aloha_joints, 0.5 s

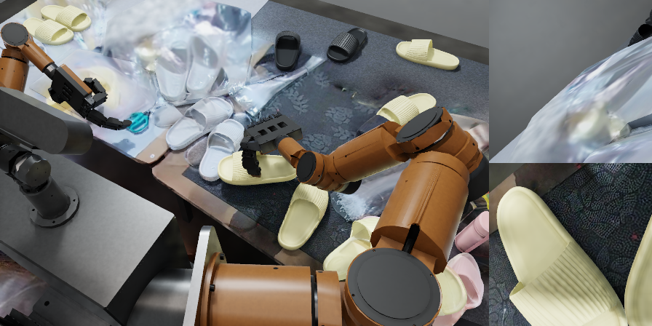R joints -6 63 132 90 -35 -45 -39, 429 -103 102, -31 -15 -94, -93 -17 33, 78, tips -91 -61 158, -135 -159 146, -102 -172 149, -37 -90 43, -19 -109 35. L joints -72 -54 -153 95 -108 -125 -17, 436 505 121, 94 0 -35, 0 -100 1, 151, tips -94 46 167, -183 208 115, -159 231 111, -37 91 42, -19 109 34. Camera -188 -390 1039, 52 28 -81, 48 -88 0
[-1.248, -0.948, -2.676, 1.660, -1.893, -2.186, -0.299, 1.00, -0.094, 0.046, 0.167, -0.183, 0.208, 0.115, -0.159, 0.231, 0.111, -0.037, 0.091, 0.042, -0.019, 0.109, 0.034, -0.108, 1.091, 2.295, 1.573, -0.610, -0.782, -0.676, 0.52, -0.091, -0.061, 0.158, -0.135, -0.159, 0.146, -0.102, -0.172, 0.149, -0.037, -0.090, 0.043, -0.019, -0.109, 0.035]

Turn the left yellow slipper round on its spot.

[-1.248, -0.948, -2.676, 1.660, -1.893, -2.186, -0.299, 1.00, -0.094, 0.046, 0.167, -0.183, 0.207, 0.115, -0.159, 0.231, 0.111, -0.037, 0.091, 0.042, -0.019, 0.110, 0.034, -0.281, 0.963, 2.634, 1.371, -1.366, -0.371, -0.333, 0.50, -0.091, -0.061, 0.159, -0.135, -0.159, 0.146, -0.102, -0.171, 0.149, -0.038, -0.091, 0.042, -0.019, -0.109, 0.035]
